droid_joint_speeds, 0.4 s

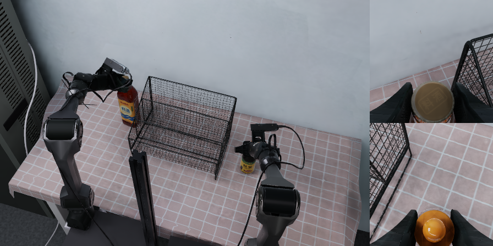R joints 7 85 -47 20 16 -26, 372 -207 141, 61 20 -77, 31 -95 0, 30. L joints 17 96 -72 -68 41 83, 468 310 250, 78 -34 -53, -40 -92 0, 35. Camera -447 -192 1223, 61 18 -77, 28 -96 0

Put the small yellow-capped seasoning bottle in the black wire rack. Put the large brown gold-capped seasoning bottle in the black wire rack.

[-0.03, -0.23, -0.25, -0.14, 0.51, 0.10, 1.00, 0.14, -0.07, -0.34, 0.49, 0.24, -0.61, 1.00]
